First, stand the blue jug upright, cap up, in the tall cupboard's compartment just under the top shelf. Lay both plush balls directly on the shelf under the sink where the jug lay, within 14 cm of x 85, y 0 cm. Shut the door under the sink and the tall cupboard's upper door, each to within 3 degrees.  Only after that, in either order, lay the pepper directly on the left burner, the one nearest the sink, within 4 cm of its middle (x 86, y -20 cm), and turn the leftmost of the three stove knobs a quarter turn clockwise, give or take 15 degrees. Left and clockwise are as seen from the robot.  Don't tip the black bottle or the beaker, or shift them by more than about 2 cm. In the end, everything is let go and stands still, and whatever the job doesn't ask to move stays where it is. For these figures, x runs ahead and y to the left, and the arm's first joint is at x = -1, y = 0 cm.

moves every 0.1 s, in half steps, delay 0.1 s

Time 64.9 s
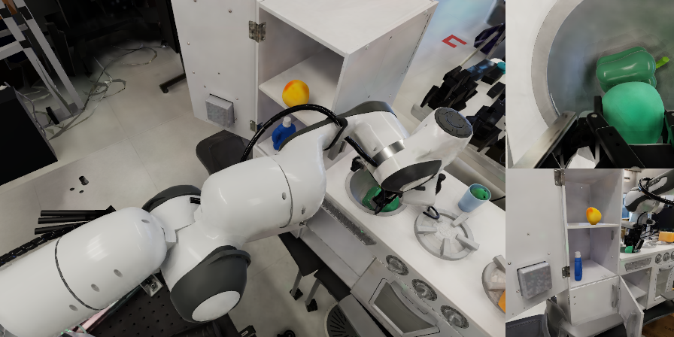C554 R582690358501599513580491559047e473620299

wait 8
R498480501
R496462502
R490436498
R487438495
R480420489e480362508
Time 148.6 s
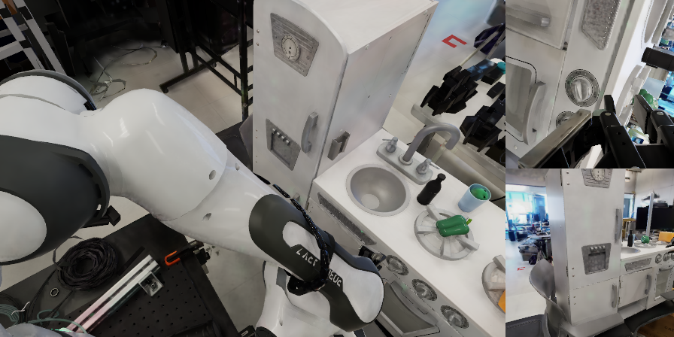C554 R567677314572543555513414549026e446561297

R522570484496490476500
R512562486498492486500
R507562486497494488500
R505556491498494490500
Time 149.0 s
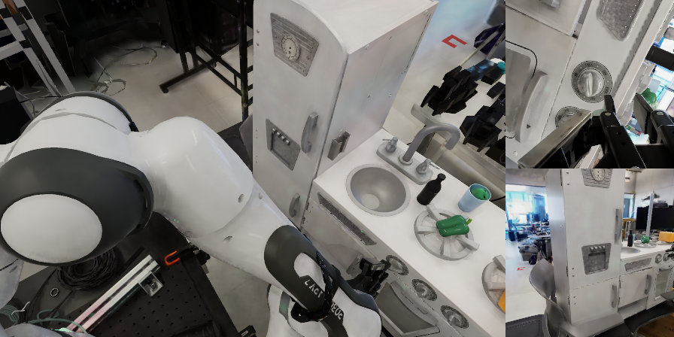C554 R571683312575533558499413550026e453569299

R504554494499494492500
R500554494500496494500
R500552494500496496500e535532481
R498550494500496496500e534528477
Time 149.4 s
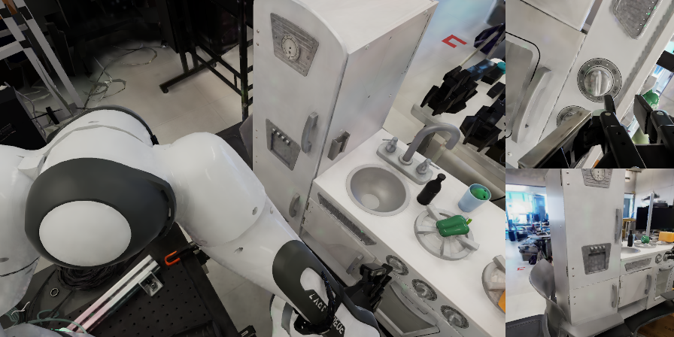C554 R573686311575527560491414550026e457574299

R497548493501496497500
R499544492501498497500
R495540493
R490538498
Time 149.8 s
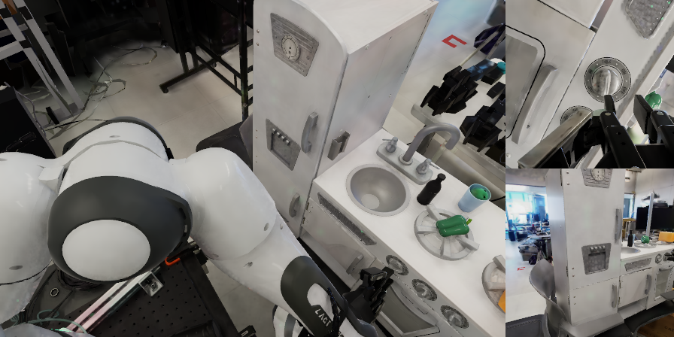C554 R575689310575523562485415550026e460577297

R487534501
R486530502
R485530500
R484530498
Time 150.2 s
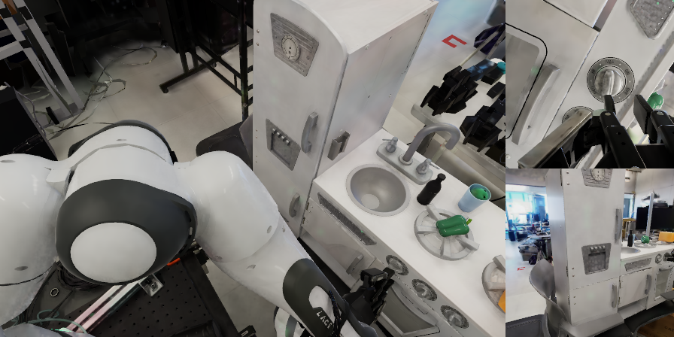C554 R575690311575522562484415550026e461578297

R486528497
R488520496
R492510497
R495502498
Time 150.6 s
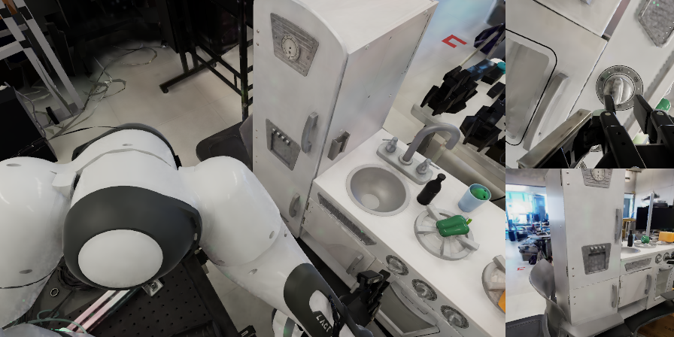C554 R574693310575524562486414549026e462579297

R496498500
R496498500
R496498500
R496496502
R496496502
R496496502
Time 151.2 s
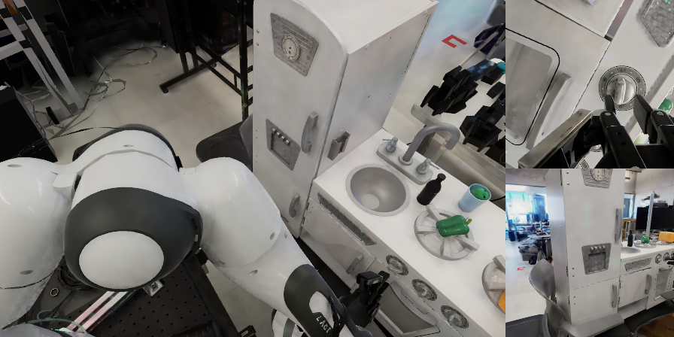C554 R574694310575524562487414550026e462579297

R496496502
R496494502
R497494503
R496496502
R496498502
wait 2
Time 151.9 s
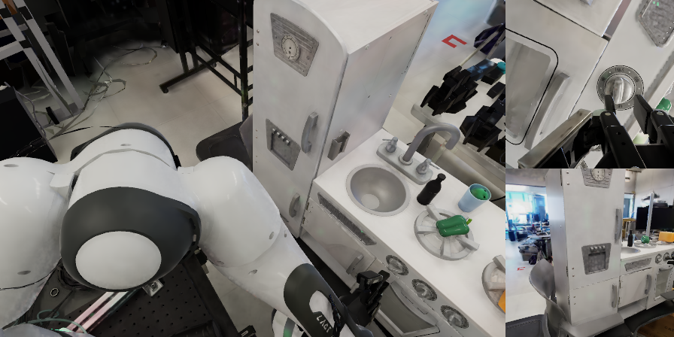C554 R574693310575524562487414550026e462579296

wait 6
R512502508505500502500
R521504515509502505500
R528506521512504508500
R534508520513504510500
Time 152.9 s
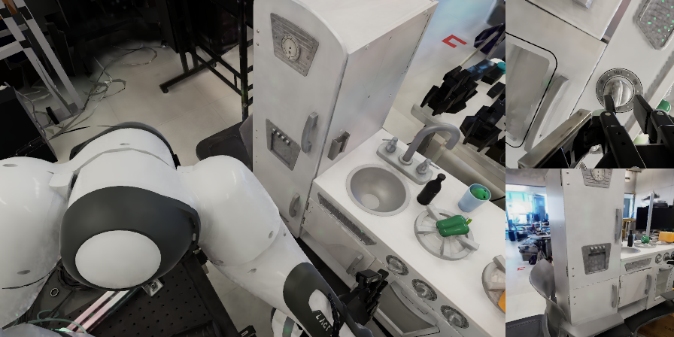C554 R573693311574524562487414549026e462578296

R534510514512504508500e518516482
R534512510509504507500e522518480
R533514506508504503500
R532514504506502504500
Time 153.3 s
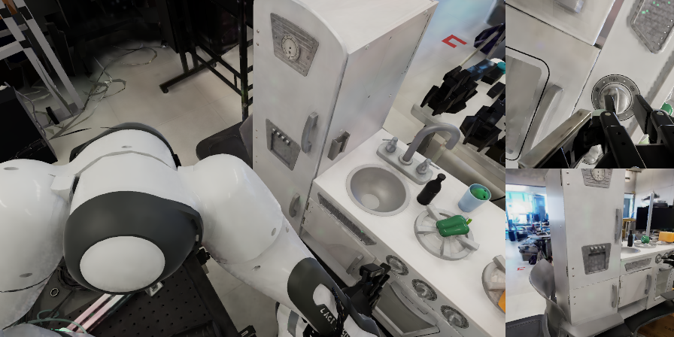C554 R576693315574524562491412546026e462579296

R529514503
R528516506
R526518506
R524520505503500503495e520522485
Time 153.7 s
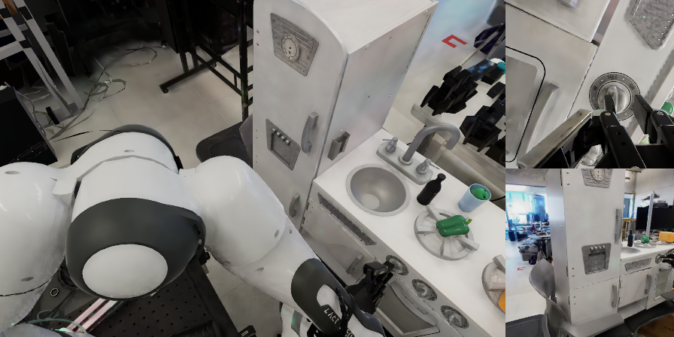C554 R578693315575524562491411545026e463579295

R520522502503500503495e519522483
R519522499
R519518499
R519516499
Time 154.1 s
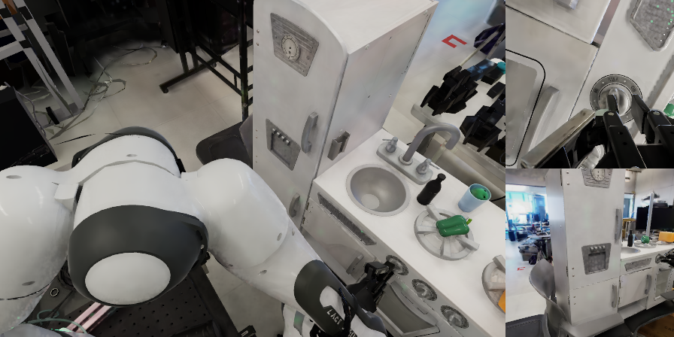C554 R578693316575524562492411545021e464579294

R517516499
R515516500
R513514501
R512512502
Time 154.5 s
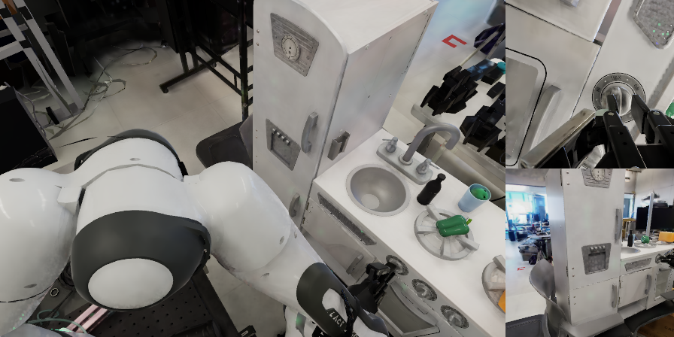C554 R579694316575524562492411544021e464580293

R508510499
R506508498501500502492
R503506497501500502492
R499502498503500501494
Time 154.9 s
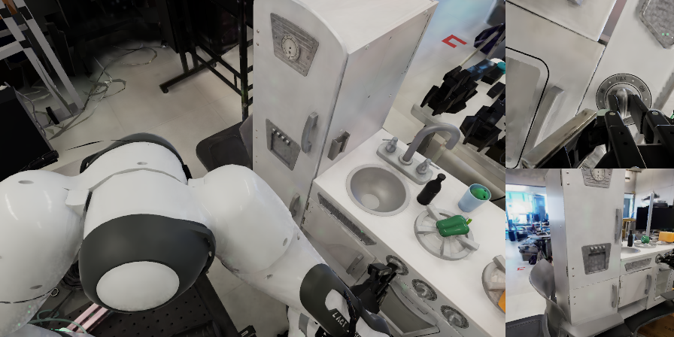C554 R580695316574524562491411545016e465581293

hold
hold
hold
hold
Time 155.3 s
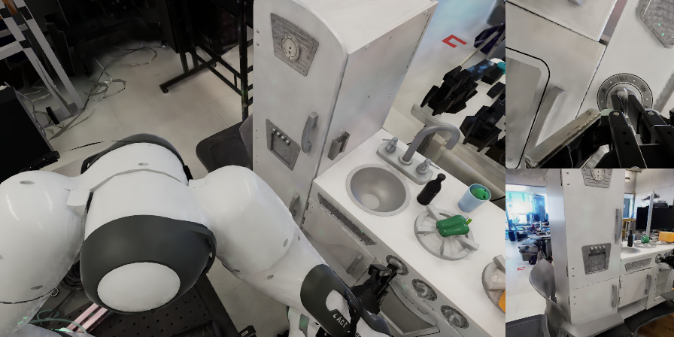C554 R580695316574524562492411544013e465582293

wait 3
R500500500500500500492
R500500500500500500492
R499502498500500500493
hold
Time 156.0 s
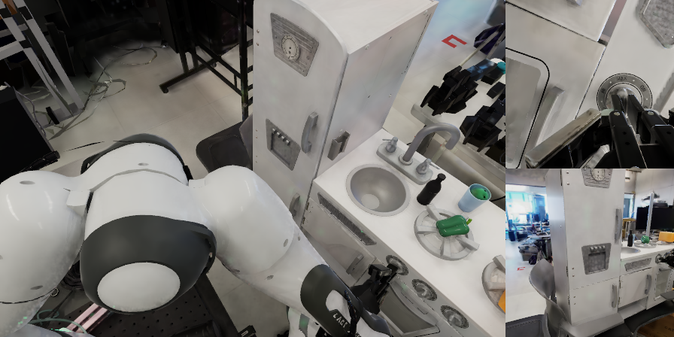C554 R580695316574524563492410544013e466582292

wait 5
R499500498526510522488
R499500498553518545490
R499502498574526562490
R499502498582528572490
R501502497586530577490
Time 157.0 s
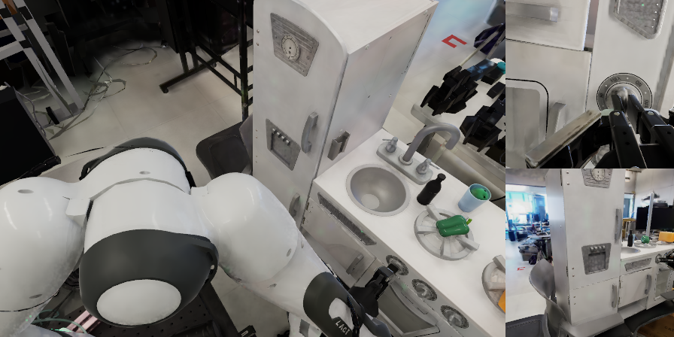C554 R580695316574522563513403519013e467581289

R502502499587530579490e510486442
R502504499585532579490e509488444
R502504499586532581490
R502506499586532581490
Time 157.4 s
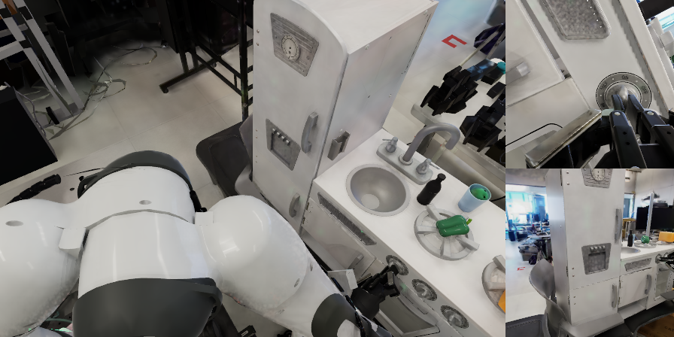C554 R580695316574522563548417471012e468580281

R502506499588530580490
R502506499561522559490
R503506501534514536490
R503508501512508519490
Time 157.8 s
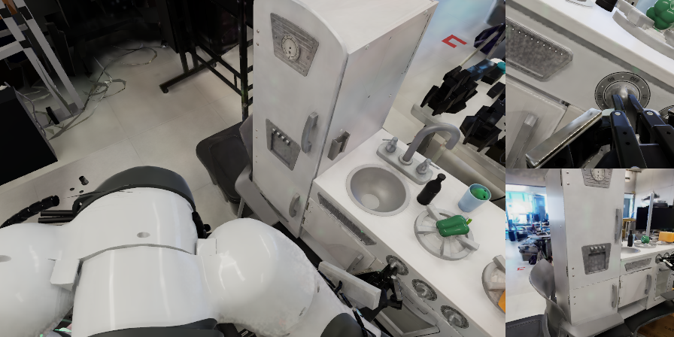C554 R580694316575522563565455438012e469579275

R503508501503506512490
R503508501499504509490
R503508501499504507490
R503508501499504507490
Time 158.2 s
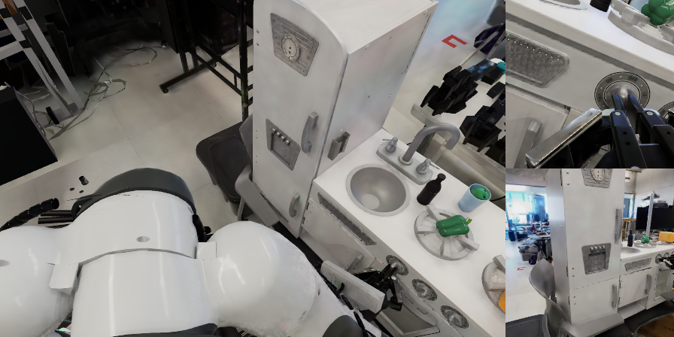C554 R580694316575522563566461436011e470579274

R503508501499504507490
R503508501499504507515
R503508501499504507515
R503508501498504505515
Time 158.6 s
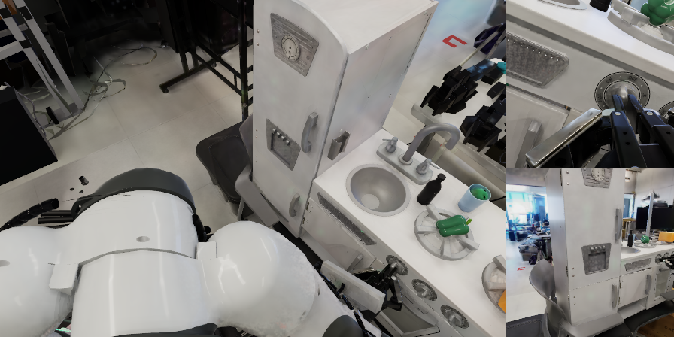C554 R580695315575522563566461435016e470579274

R502502504500502504506
R500500504
hold
hold
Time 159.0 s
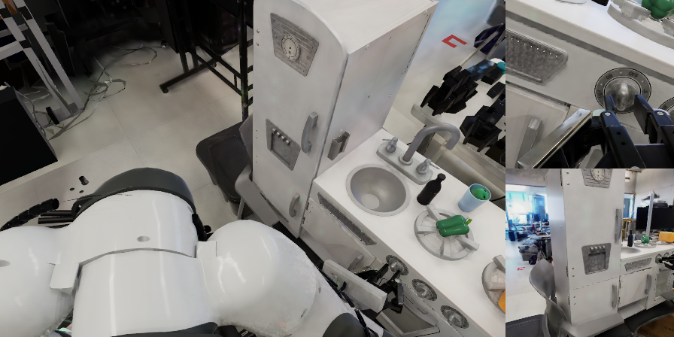C554 R581696315575524562566462435027e470579274

hold
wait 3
R497498499
R494498496
R485496491
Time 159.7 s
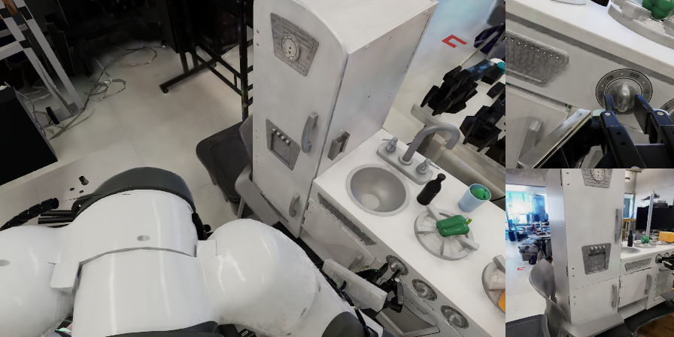C554 R581696316575524562566463435027e469579274

R475494487
R458482494
R442468502
R425434533498500496540
R411406561498500494540
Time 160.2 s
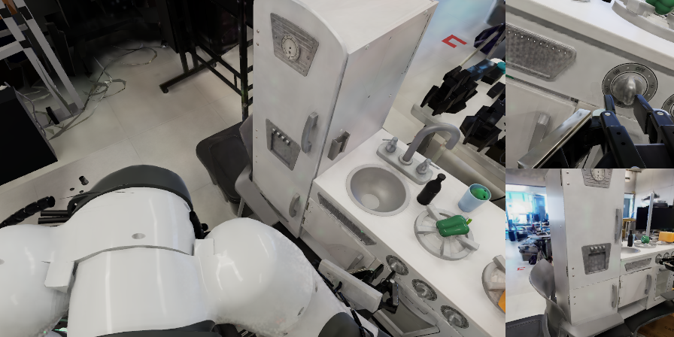C554 R577696316575526561566464434028e468577275

R424414556498498494540
R440436534498498496540
R461462505497498497540
R476480488497500497532
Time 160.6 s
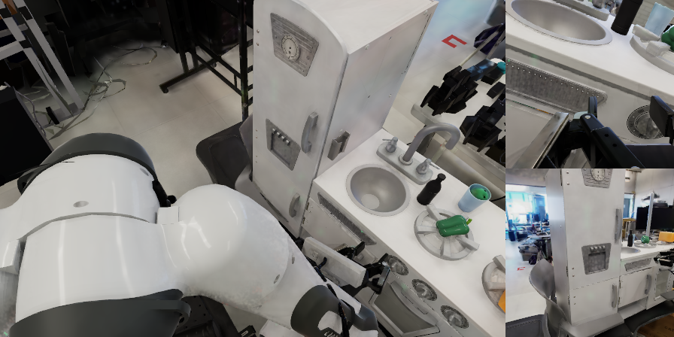C554 R569687325574525562567464435061e462569277

R483490485497502497523
R488490486497502497514
R491488489498500496505
R494488492
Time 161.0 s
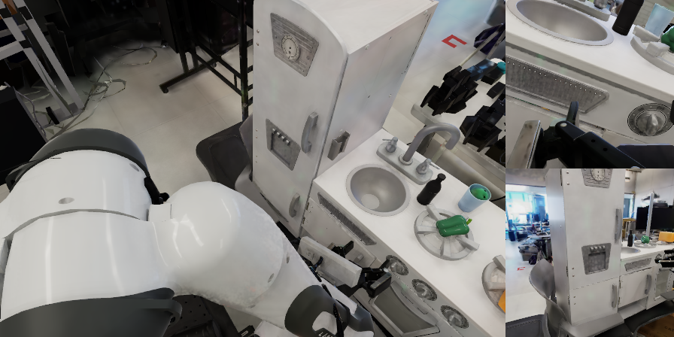C554 R567686324575525562566463435089e461567277

R497490497
R497494503
R499498507
R499500507
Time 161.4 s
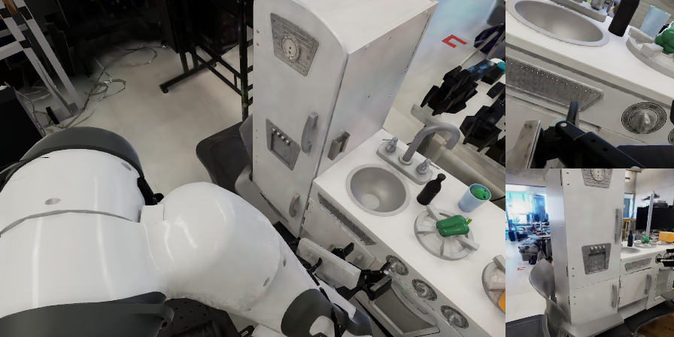C554 R567685322575525561566462435089e460566276

R500502504
hold
hold
hold
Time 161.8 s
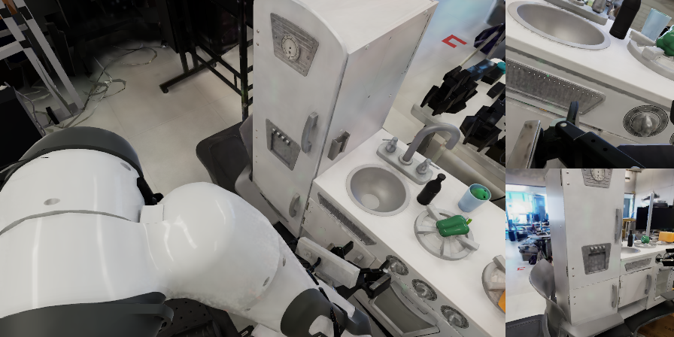C554 R567684323575524562566462435089e460566276

R501504502
R501504502
R501504502
R501504502
R503504501
R503504501
